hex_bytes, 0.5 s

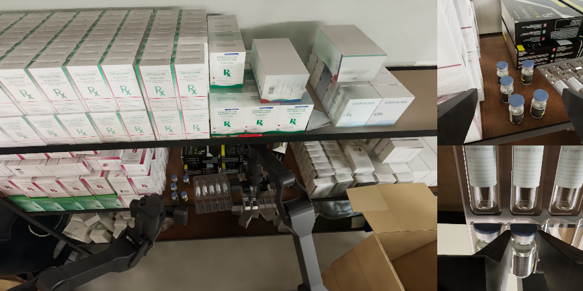R 137 809 433, 4 96 -28, 100 -2 10, 17. L -184 727 385, 14 38 92, 99 1 -15, 69. Camera 853, 0 75 66, 100 0 0

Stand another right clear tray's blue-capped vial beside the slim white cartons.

7E980076E7F18647FFF79800800800800800800344
